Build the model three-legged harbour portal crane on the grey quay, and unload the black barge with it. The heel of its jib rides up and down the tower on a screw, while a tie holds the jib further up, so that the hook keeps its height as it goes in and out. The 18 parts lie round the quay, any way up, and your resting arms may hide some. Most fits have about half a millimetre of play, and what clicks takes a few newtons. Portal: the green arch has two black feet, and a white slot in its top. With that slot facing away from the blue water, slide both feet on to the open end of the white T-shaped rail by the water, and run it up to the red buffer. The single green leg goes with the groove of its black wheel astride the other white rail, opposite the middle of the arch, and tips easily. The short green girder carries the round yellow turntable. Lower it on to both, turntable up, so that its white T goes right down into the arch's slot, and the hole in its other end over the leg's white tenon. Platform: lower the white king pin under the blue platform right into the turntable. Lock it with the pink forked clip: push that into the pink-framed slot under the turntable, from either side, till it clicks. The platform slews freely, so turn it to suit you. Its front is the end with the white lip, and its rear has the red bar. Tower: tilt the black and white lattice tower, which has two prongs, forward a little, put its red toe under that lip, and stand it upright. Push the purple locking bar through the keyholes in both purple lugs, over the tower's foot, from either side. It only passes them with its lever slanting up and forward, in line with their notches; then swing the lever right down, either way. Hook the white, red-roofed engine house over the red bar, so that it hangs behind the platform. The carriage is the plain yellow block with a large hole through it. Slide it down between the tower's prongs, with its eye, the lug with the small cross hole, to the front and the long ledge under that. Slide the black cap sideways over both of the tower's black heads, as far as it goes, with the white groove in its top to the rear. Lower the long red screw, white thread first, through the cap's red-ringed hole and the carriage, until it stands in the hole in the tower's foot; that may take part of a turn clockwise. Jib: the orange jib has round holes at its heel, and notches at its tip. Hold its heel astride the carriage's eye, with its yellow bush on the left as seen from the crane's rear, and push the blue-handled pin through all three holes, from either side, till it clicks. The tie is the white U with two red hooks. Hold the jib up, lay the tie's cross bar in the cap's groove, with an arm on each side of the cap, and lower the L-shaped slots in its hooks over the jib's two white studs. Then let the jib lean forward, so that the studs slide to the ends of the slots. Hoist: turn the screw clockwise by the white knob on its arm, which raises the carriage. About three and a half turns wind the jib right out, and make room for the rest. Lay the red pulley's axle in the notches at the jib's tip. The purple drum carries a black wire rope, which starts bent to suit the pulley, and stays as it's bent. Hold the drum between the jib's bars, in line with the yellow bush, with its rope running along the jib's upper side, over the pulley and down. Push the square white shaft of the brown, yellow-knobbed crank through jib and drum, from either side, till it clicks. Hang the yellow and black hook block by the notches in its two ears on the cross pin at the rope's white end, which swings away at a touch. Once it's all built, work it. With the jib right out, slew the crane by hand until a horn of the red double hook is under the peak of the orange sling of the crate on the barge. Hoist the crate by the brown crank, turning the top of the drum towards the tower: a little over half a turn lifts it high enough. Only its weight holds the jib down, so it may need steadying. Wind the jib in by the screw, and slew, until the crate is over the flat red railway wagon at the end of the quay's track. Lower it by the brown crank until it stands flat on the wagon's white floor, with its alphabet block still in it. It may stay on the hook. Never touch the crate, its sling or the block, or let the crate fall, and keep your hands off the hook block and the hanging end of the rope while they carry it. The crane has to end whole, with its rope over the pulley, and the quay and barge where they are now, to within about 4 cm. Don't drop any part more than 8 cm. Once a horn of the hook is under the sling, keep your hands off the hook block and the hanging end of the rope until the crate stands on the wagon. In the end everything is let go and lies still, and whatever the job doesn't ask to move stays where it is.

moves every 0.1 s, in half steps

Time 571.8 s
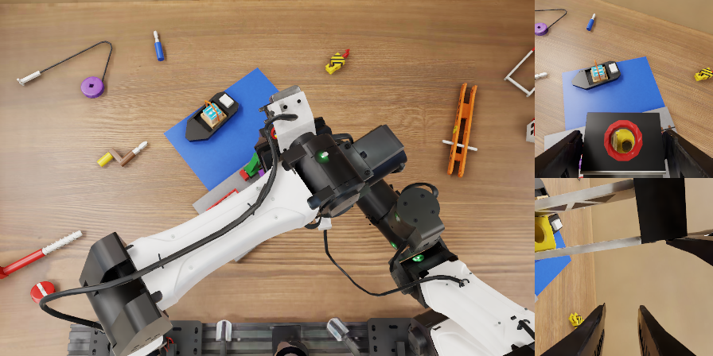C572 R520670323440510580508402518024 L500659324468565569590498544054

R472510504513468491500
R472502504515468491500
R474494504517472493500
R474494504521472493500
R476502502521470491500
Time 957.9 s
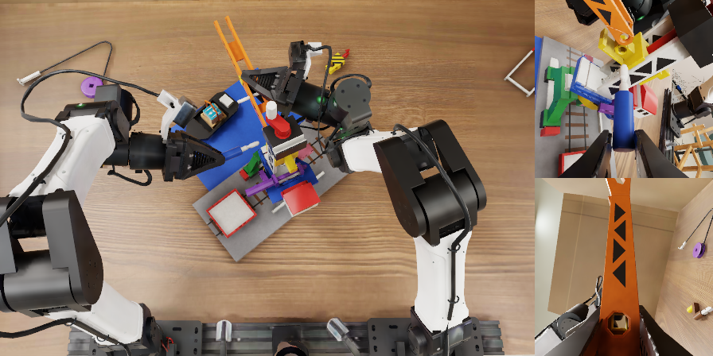C572 R485672356405485529490598519022 L476679321593536504531428438014

R511530485494500496490
R511528485
R511528485
R511524487
R509522491
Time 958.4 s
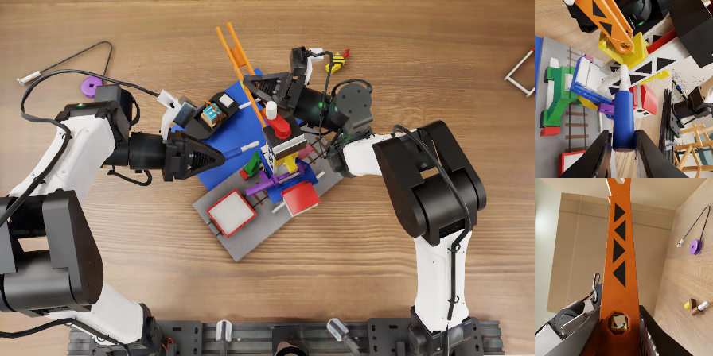C572 R486673354405486529491598518022 L476679321593536504531428438014

R509520493
R509520493
R509520493
R509520493
R504514494
R502510496
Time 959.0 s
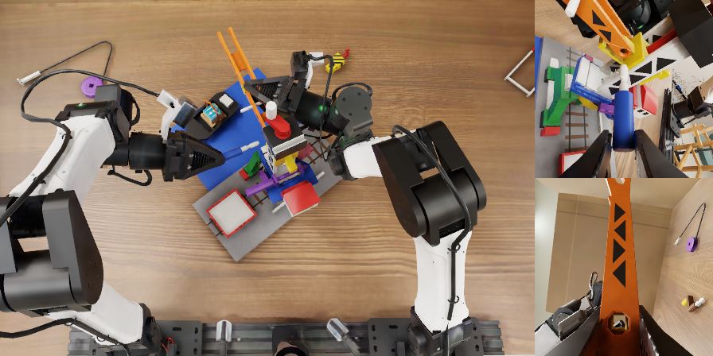C572 R486675353405487529492598516022 L476679321593536504531428438014

R502506496
R500504498
R500504498
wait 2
R504502502500502500490
R506504506502504500490
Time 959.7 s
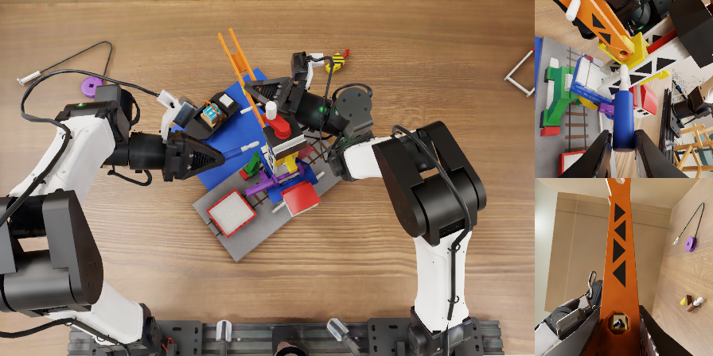C572 R486675353405487529492598517022 L476679321593536504531428438014

R506502506
R506504504
R506506504
R504506504
R504504506
R504504506
R504504506
R504504506
R504504506
R504504504
R504504504
R502504504
R502504504
R502504504
R502504504
R502504504
R502502502
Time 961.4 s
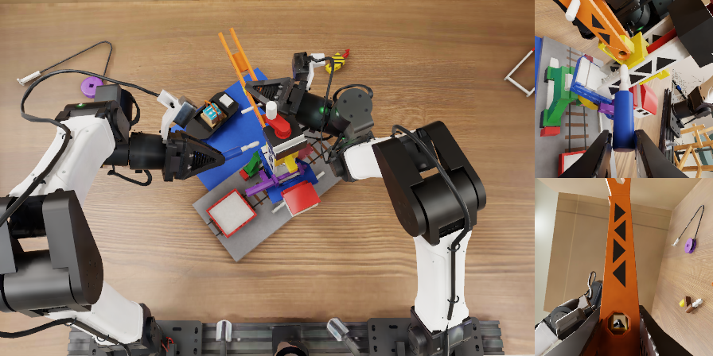C572 R487676353405487530492598518022 L476679321593536504531428438014

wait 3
L504502504502500500490
L507502509
L509502509504500500490
L511500509
L511500509
L510500505500500500490
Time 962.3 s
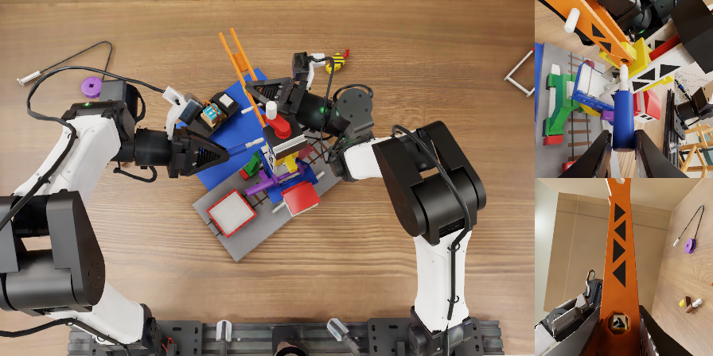C572 R487676353406487530492598518022 L478679323593536504531430436014

L504500500
hold
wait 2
L502500502
hold
L504500500
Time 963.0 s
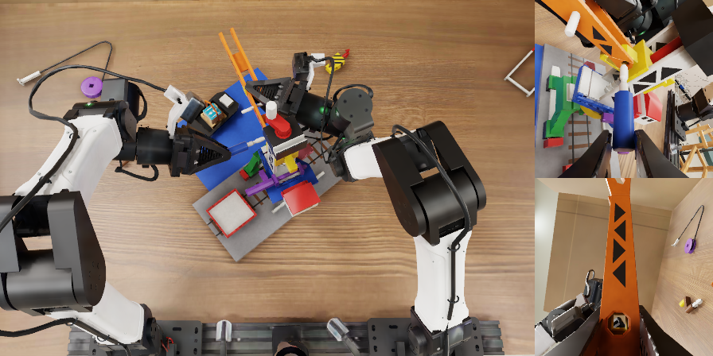C572 R487676353406487530492598518022 L478679323593536505531430436014

L504500498
L504500498
L504500498
L504500498
L506500498498498500490
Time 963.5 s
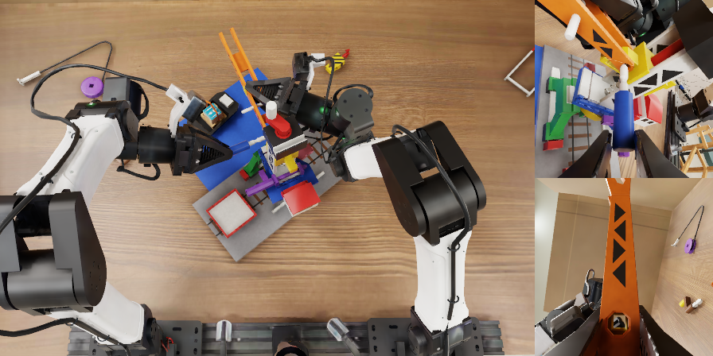C572 R487676353406487530492598518022 L479679324593536505531430436014

L504500498
L504500494
L505498492
L506498494
L506498494
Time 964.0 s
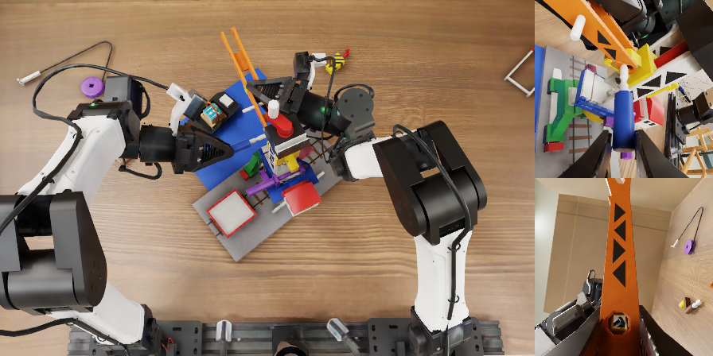C572 R487676354406487531492598518022 L479679325593536505532429437014

L506498494
R496500498 L507498492
R496500498 L507498492
R496500498 L507496492
R496500498 L507496492
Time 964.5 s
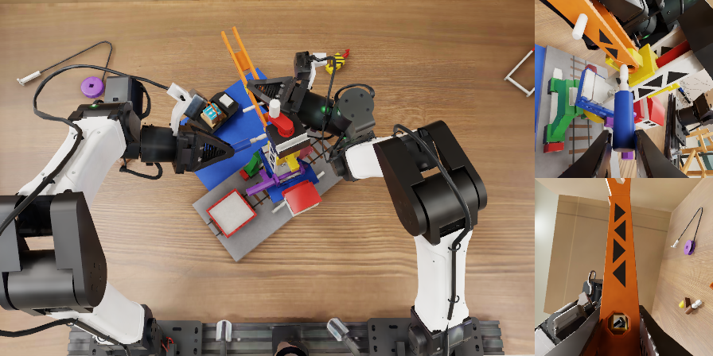C572 R487676354406487531492598518022 L480679325593537506532429438014

R496500498 L505496492
R496500498 L505496492
R496500498 L504496496
R496500498 L502496496
R496500498 L502496498
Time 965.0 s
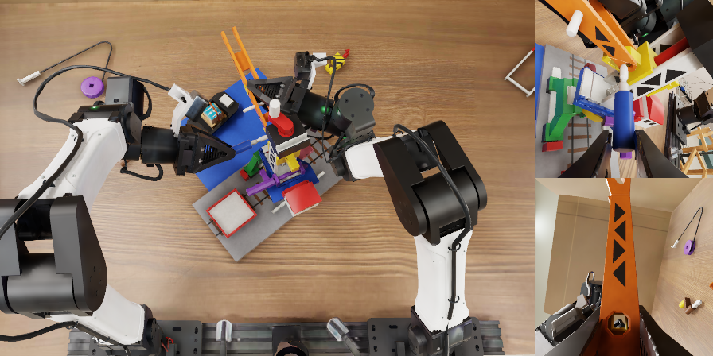C572 R487676354406487531492598518022 L480679324593537506532429437014

L502496498
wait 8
L496498500
L492500499498498500490
L488500499
L482504503
L482504503
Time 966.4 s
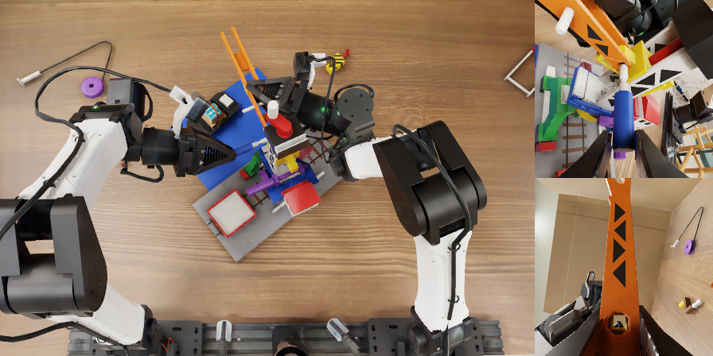C572 R487676354406487531492598518022 L480679323593536504531428438014

L484504505
L483504507
L483504507
L483504507
L487504507
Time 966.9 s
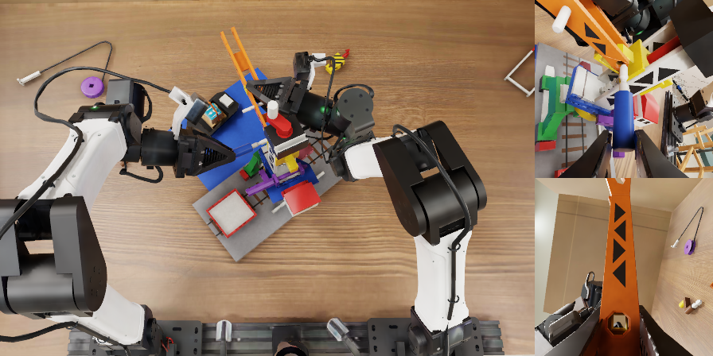C572 R487676354406487531492598518022 L480679323593536504530429437014

L489504507
L492504505
L494504504
L496504504
L498504504
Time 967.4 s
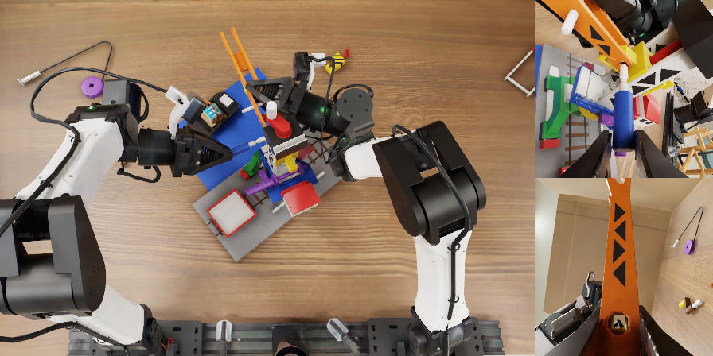C572 R487676353406487531492598518022 L479679323593536505531429437014

L498504502
L498504502
hold
hold
hold
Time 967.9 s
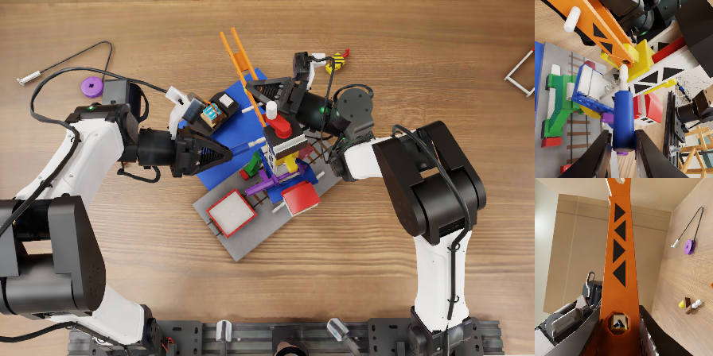C572 R487676353406487531492598518022 L479679323593537505532429437014

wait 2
L498498502
L496496500500504500490
L496494502
L500500506506504500490
L500508504
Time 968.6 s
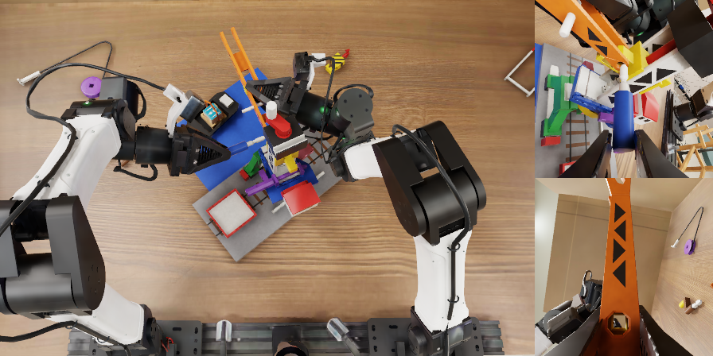C572 R487676353406487531492598518022 L478677323593537505532429437014

L500510502
L502510502
L502510502
L500506500
L500504500
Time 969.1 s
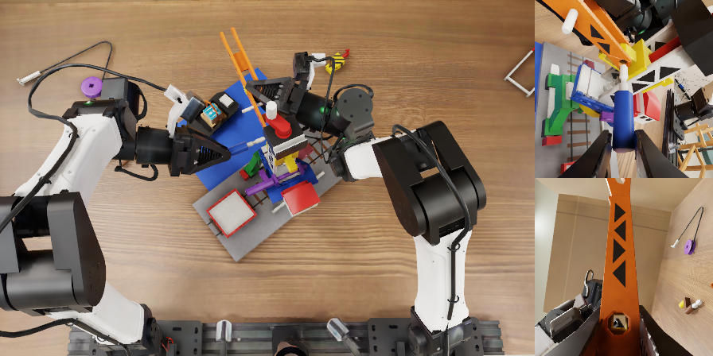C572 R487676353406487531492598518022 L478679323593537504531429437014

hold
hold
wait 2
L504500500
L508500501
L508500501
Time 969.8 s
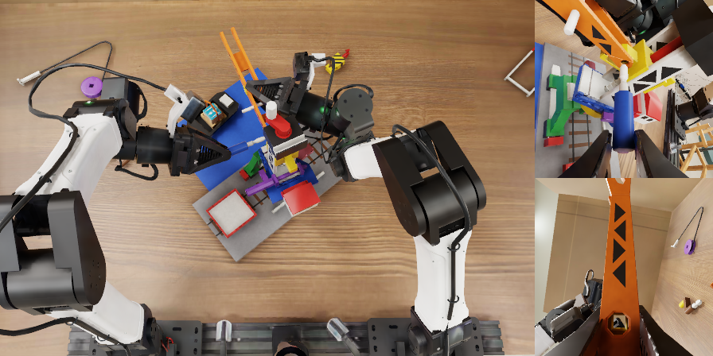C572 R487676353406487531492598518022 L478679323593537504531430436014

L508500499
L508500499
L508500497
L510500495
L510500495
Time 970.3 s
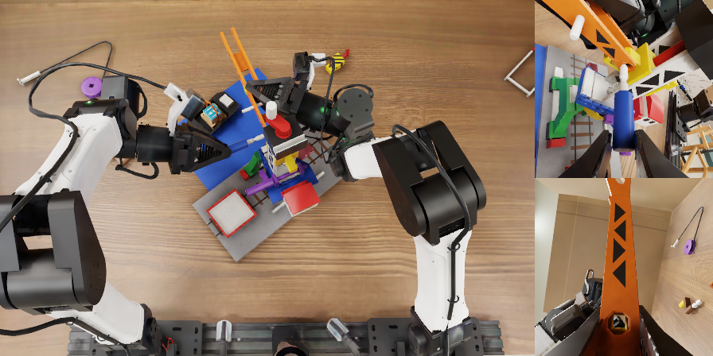C572 R487676353406487531492598518022 L478679324593537505532430436014

L512500495
L512500495
L512500495
L511500493
L511502493
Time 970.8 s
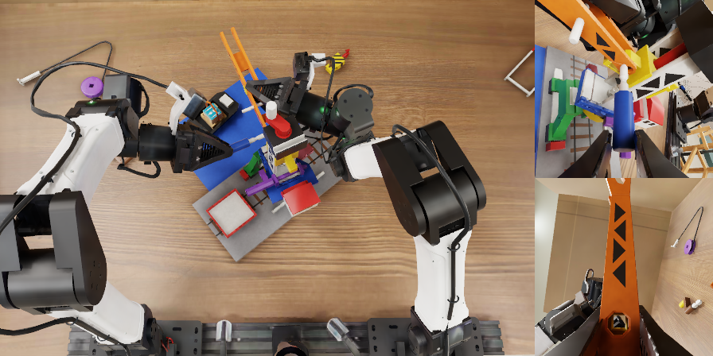C572 R487676354406487531492598518022 L479679325593537505532430436014

L513500493
L513502493
L513500491
L511500491
L511500491
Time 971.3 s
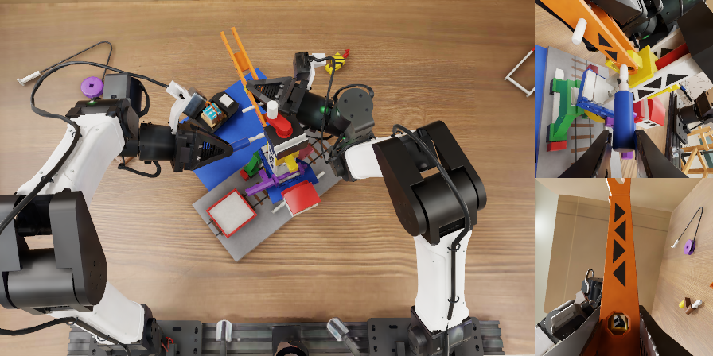C572 R487676354406487531492598518022 L479679325593538505532430437014

L511500491
L511500491
L509500491
L507500490
L507500490
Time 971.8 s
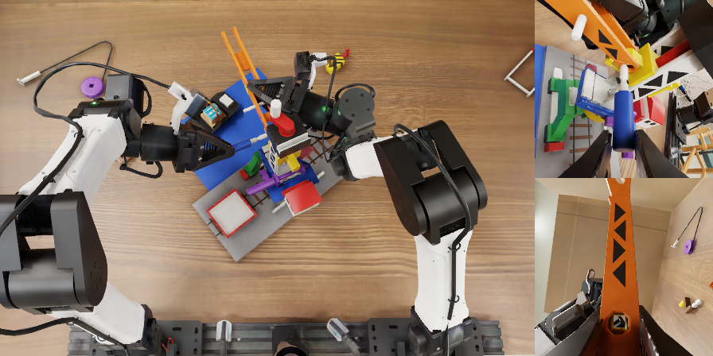C572 R488676354406487531492598518022 L480679325593538505532429438014

L505498492
L504496496
L502494498
L502496498
L502496500
L502496500
L502496500
L500496500
L500496500
L502496500
L502496500
L500496500
L496498500
L492500499498498500490
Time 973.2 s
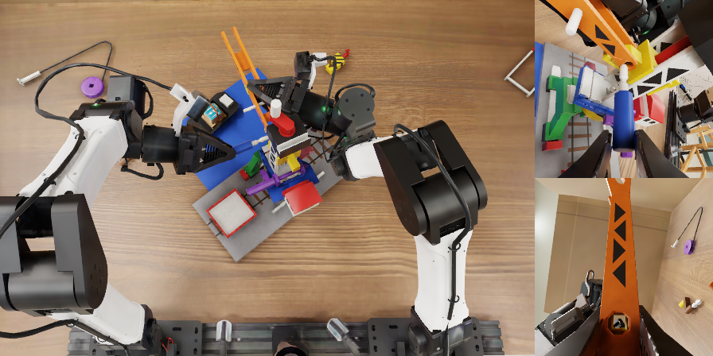C572 R488676354406487531492598518022 L480680324592538504532429437014

L490500499
L486500497
L486500499
L486504503
R506500502 L486504503
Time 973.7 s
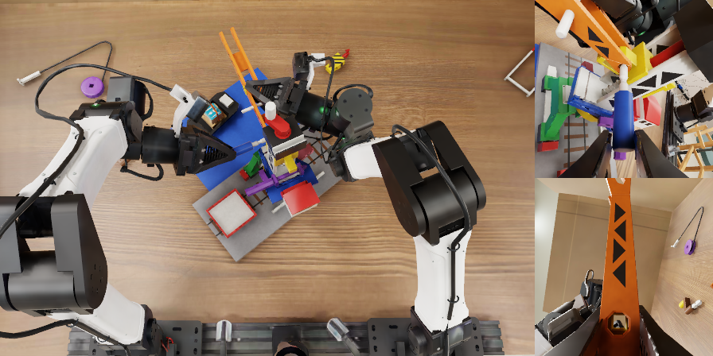C572 R487676353406487530492598519022 L480679323593537504531429437014

R506500502 L486504503
L486504503
L486504503
L486504505
L490504503
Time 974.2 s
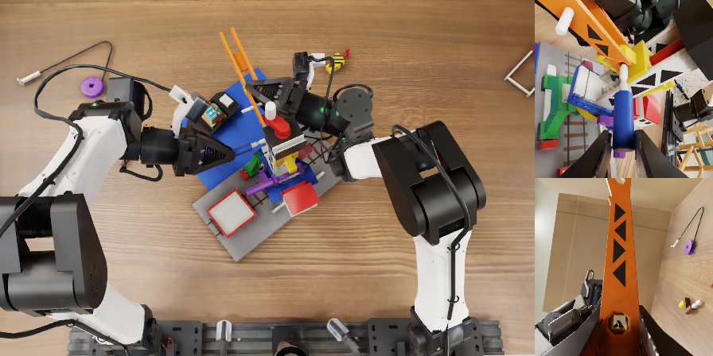C572 R487676353406487530492598519022 L480679323593537504531428437014

L492504505
L494504506
L494504506
L496504504
L498504504
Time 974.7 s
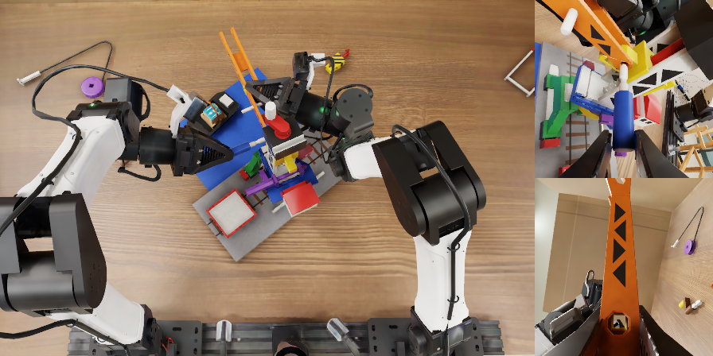C572 R487676353406487530492598519022 L479679323593537504531429437014

L498504502
hold
hold
hold
hold
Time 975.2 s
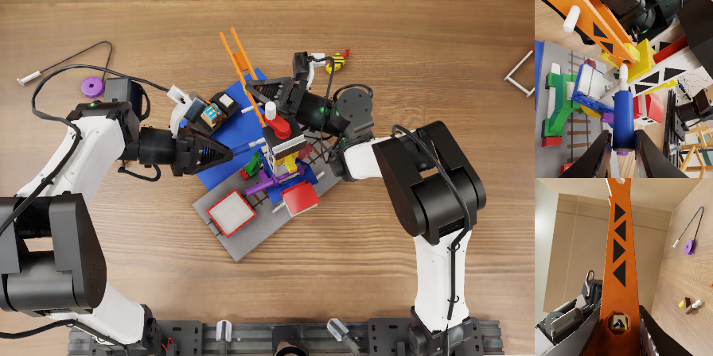C572 R487676353406487530492598518022 L479680323592538504532429438014

hold
L496500500
L494500498
L494500498
hold
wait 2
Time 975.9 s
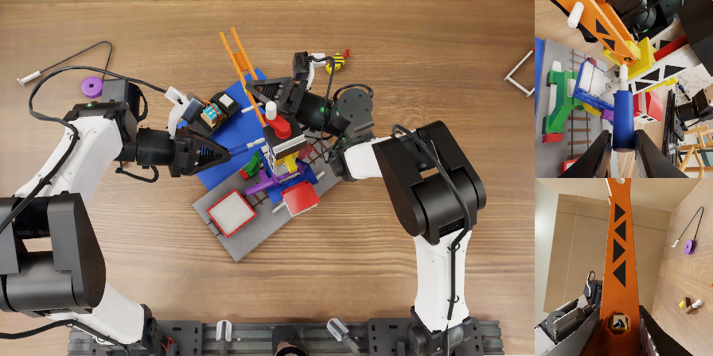C572 R487676354406487531492598518022 L478680323592538505533428438014

hold
L500496502504502498490
L500492504504502496490
L500492506
L500494506
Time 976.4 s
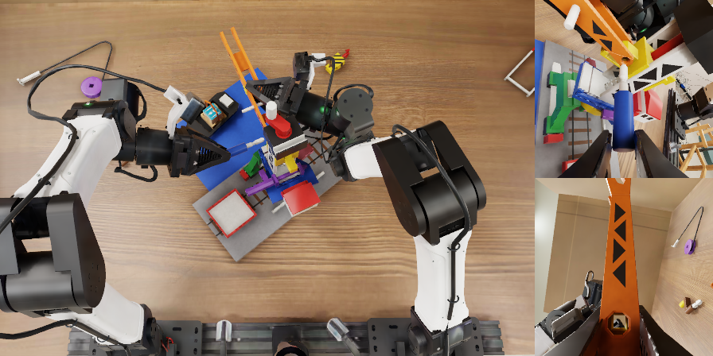C572 R487676354406487531492598518022 L478679323592538504532430437014

L502496504
L502496504
L502496504
L502496504
L502498504
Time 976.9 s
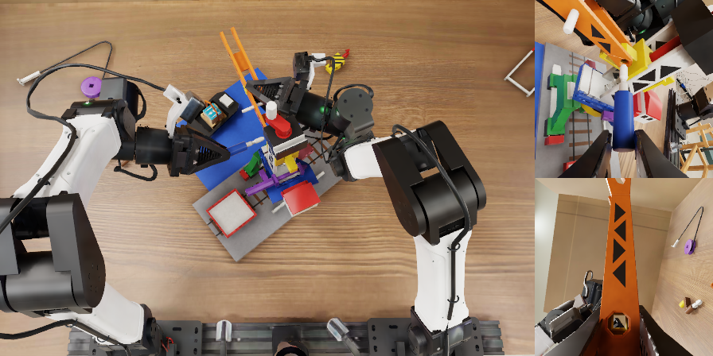C572 R487676354406487531492598518022 L478678323593538505532430436014

hold
hold
hold
hold
hold
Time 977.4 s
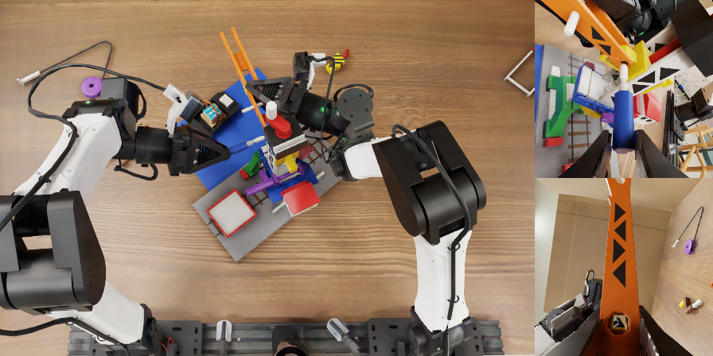C572 R487676354406487531492598518022 L478678323593536504531429436014

L504500500
L508500501500502500490
L508500499
L508500501
L508500501
L508500503
L510500503
L510500503
L512502501
L512502501
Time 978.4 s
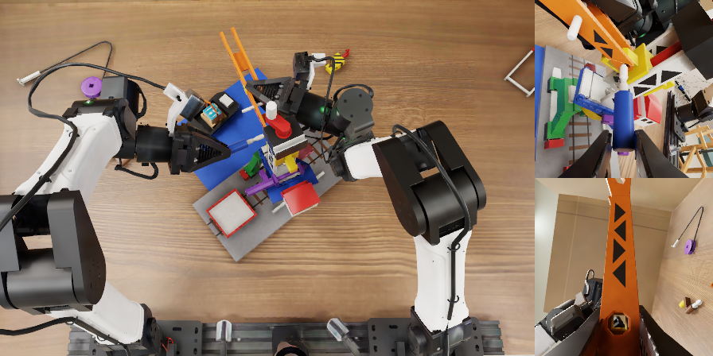C572 R487676354406487531492598518022 L478678324593536505531429436014

L514502499
L512500499
L514502499
L512502499
L512500497
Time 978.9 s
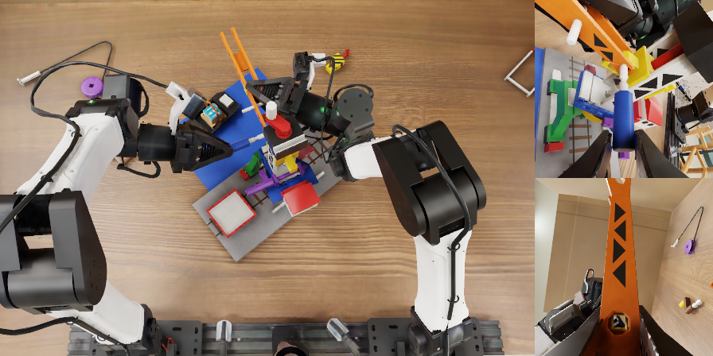C572 R487676354406487531492598518022 L479678325593536505531429436014

L510500497
L510500497
L510502497
L510502497
L508502495
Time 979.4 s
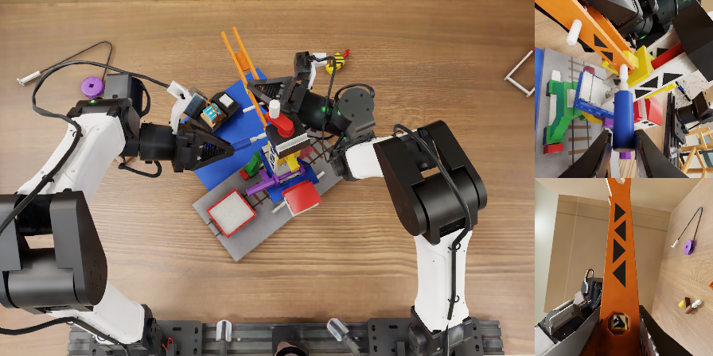C572 R488676354406487531492598518022 L480678325593536505531429436014

R496500498 L506502494
R494500498 L504502494
R494500498 L504502494
R494500498 L504502494
R494500498 L504502494
R496500498 L502502494
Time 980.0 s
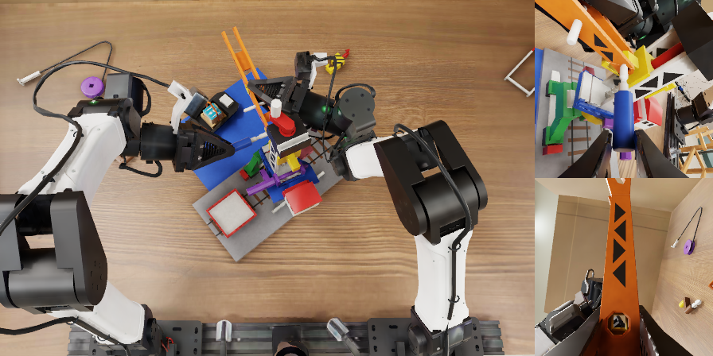C572 R488676354406487531492598517022 L480678325593536505531429437014

L502502494
L502502496
L502500496
hold
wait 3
L496500500
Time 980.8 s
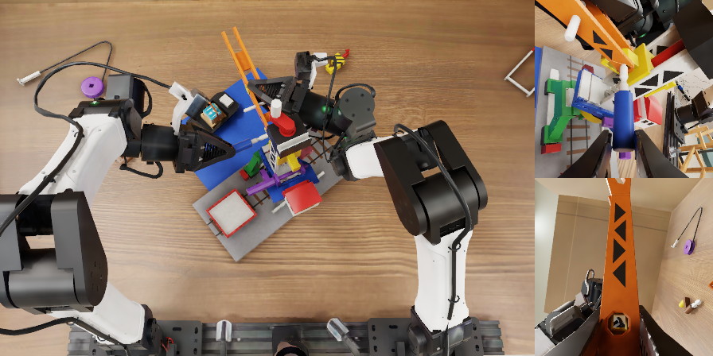C572 R488676354406487531492598518022 L480679324593537504531429437014

L490500501498498498490
L488498501
L486498501
L486498503
L485498507
R504500502 L485498507
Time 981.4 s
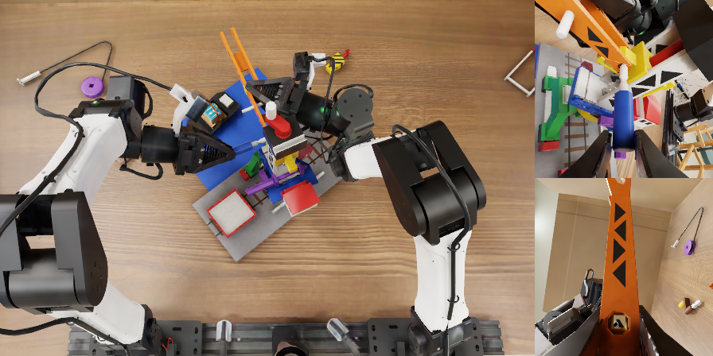C572 R487676354406487531492598519022 L480679323593537503531429437014

L485498507
L485498507
L485498507
L487496507
L489498507
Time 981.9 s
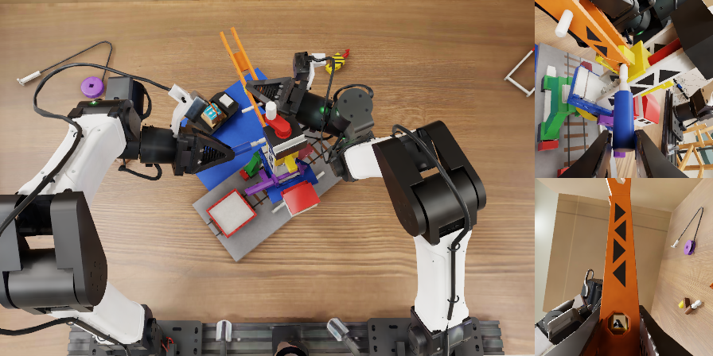C572 R487676354406487531492598519022 L480679323593536503530429437014

L493498508
L495500508
L498502506
L498504506
L498502506
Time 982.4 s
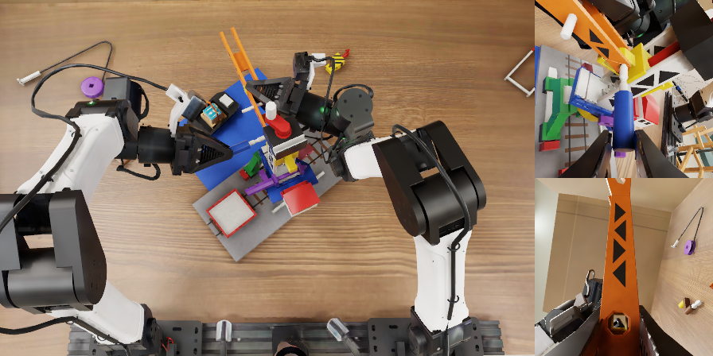C572 R487676354406487531492598519022 L479679324594535504530428437014

L498500504
L500498504
hold
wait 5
L496502498
L492502495
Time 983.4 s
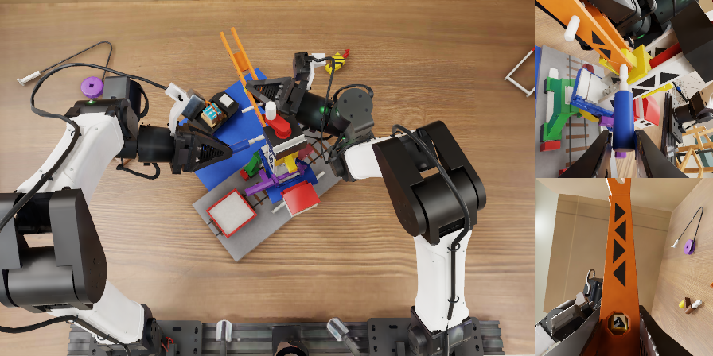C572 R487676354406487531492598518022 L479678324594535504530428438014

L492502497
L494502500
L496502502
L498504500
L498504500
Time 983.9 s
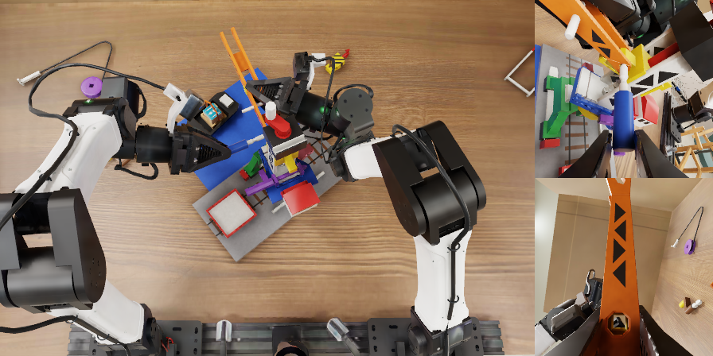C572 R487676353406487531492598518022 L478678324594535504530428438014

L498504500
L498504500
L498504500
hold
hold
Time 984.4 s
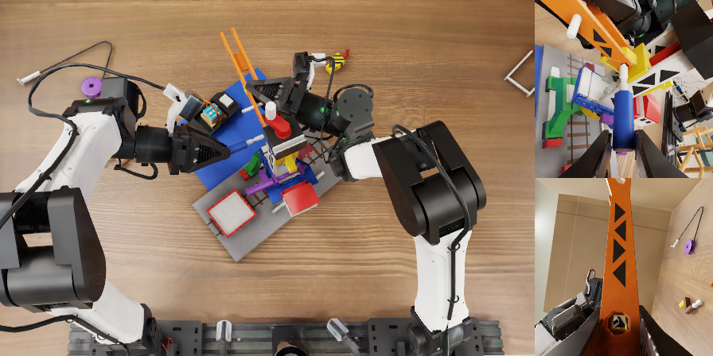C572 R487676353406487531492598518022 L478678324593536504530429437014

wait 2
L504504496
L507508492502504502490
L507508490
L507506490
L505506492
L505504492
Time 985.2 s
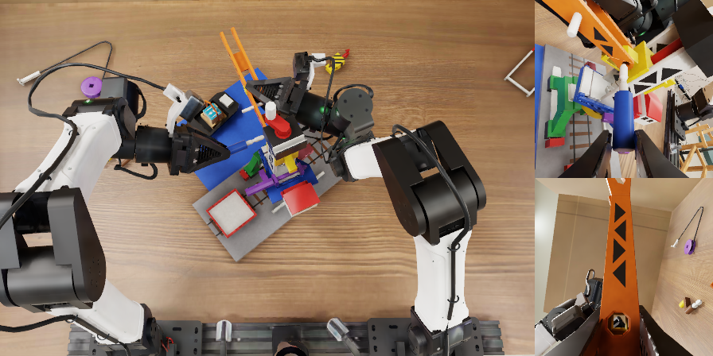C572 R487676353406487531492598518022 L478679324593536504531430436014

L505504492
L505504492
L505504492
L505504492
L505504492
L504502494
L502502496
hold
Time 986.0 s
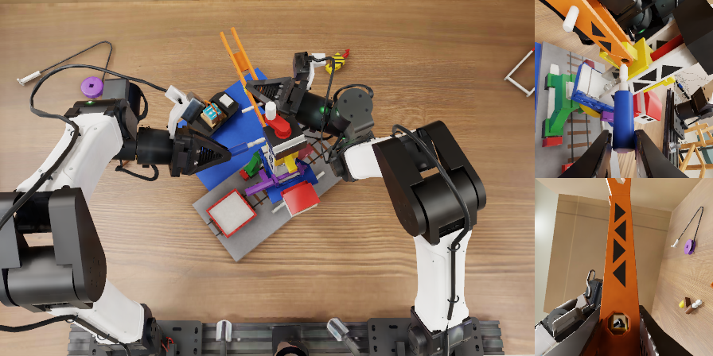C572 R487676353406487531492598518022 L478679323593536503530429436014

hold
hold
hold
L500498498
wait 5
L502498500
hold
L504498500
L504496502
L504496504
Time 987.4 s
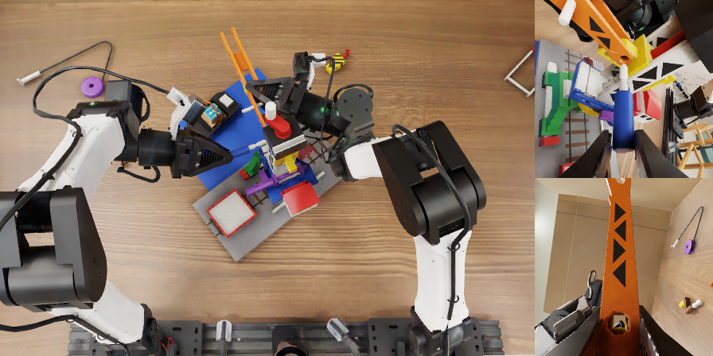C572 R487676353406487531492598518022 L479680322593536503530429437014

L504494504
L504494504
L504494504
L504494504
L504494504
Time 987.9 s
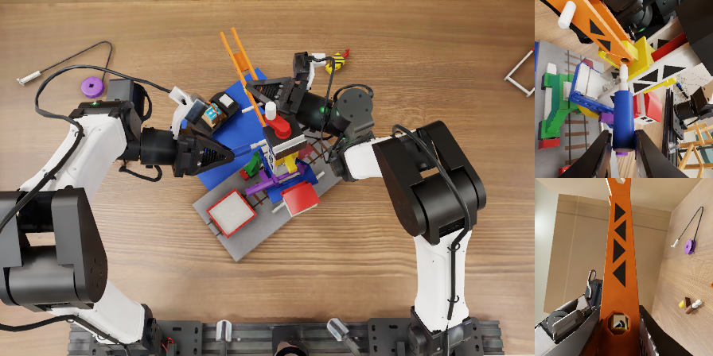C572 R487676353406487531492598518022 L480680323593537503530429437014

L504494504
L504494504
L504492504
L504492504
L504492504
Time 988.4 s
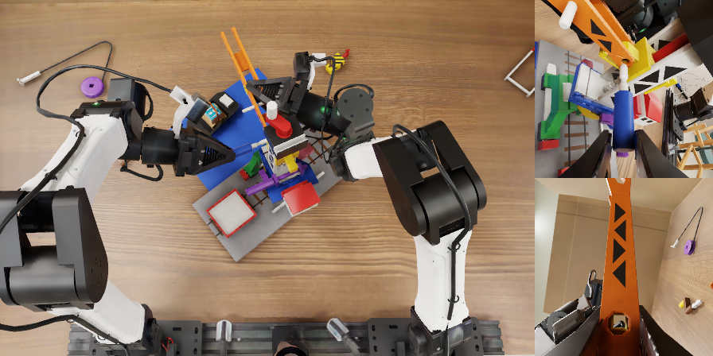C572 R487676354406487531492598518022 L480680323593537503530428437014

L504492504
L504492504
L502492502
L502492502
L502494502
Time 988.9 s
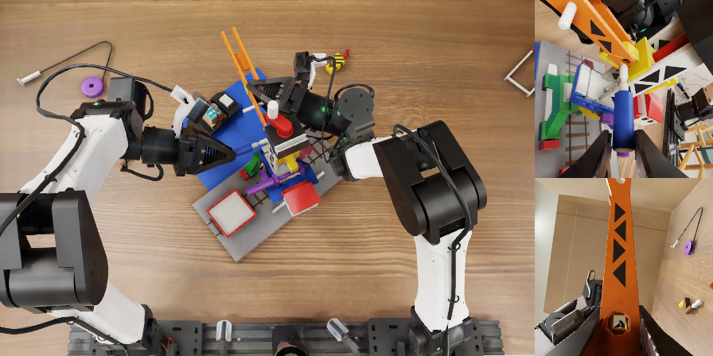C572 R487676354406487531492598518022 L480680323593538503531429437014

L502494502
L502494502
L502494502
L502494502
L502494502
L502494502
L502494502
L502496502
L502496502
L502496500
L496498500
L492500499498498500490
L488500499
L486500497
L486500497
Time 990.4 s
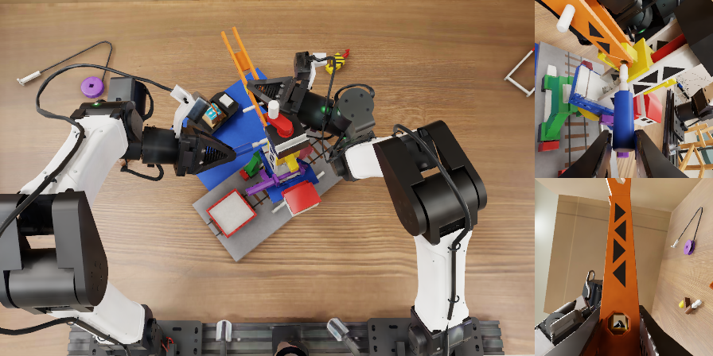C572 R487676354406487531492598518022 L480679323593537503530429437014

L488502499
L488506499
L488506499
L488506499
L488506499
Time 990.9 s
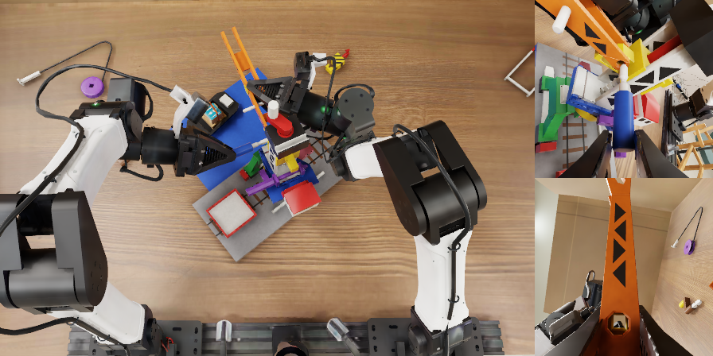C572 R487676354406487531492598518022 L480679323593536503529428437014

L488506501
L490506503
L494506504
L496506502
L498506502
